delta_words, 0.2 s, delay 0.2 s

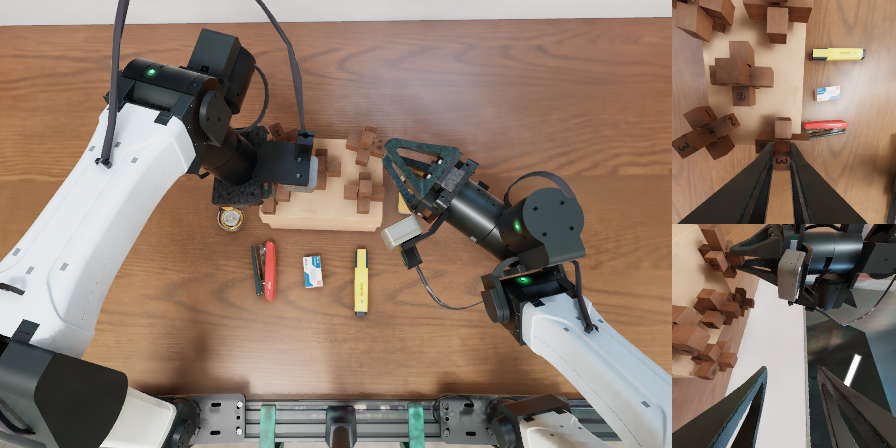R 67 452 203, -79 -1 62, -6 -99 -9, 52. L -104 544 194, 25 97 -1, -3 0 -100, 17. Camera 705, -1 97 25, 100 1 0

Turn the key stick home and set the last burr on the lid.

R right 0 open 1 L right 2 down 3 away 3 cw 1 close 17
